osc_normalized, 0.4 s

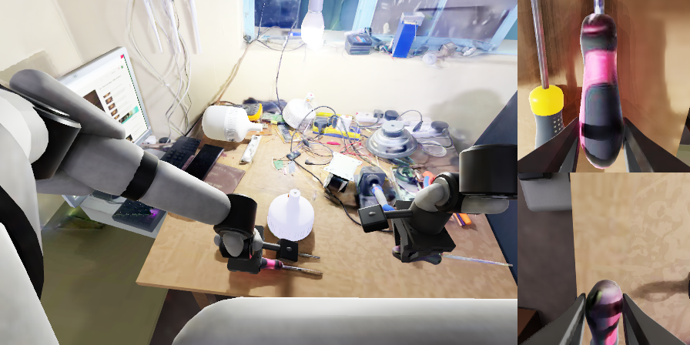R 306 -225 143, -12 1 -99, 99 -7 -12, 30. L 340 85 27, 12 -6 -99, -98 13 -12, 33. Base. Camera 64 61 617, 70 1 -72, 1 -100 0

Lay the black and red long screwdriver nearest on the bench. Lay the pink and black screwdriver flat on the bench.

[-0.015, 0.031, -0.008, 0.012, 0.007, -0.075, 1.00, 0.006, 0.000, -0.007, -0.002, -0.011, 0.002, -0.08, 0.000, 0.000, 0.000]
